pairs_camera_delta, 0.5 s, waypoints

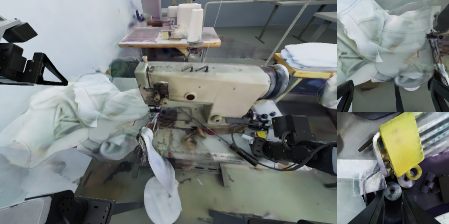R 382 158 463, 23 27 94, 90 31 -31, 25. L -322 -81 282, 9 16 98, 99 4 -10, 98. Camera 476, -5 -63 -78

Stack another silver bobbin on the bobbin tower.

R: position x=+2 y=-4 z=+2 rotation rx=+0.3 ry=-0.3 rz=+0.1 grip=-5 | L: position x=+0 y=+0 z=+0
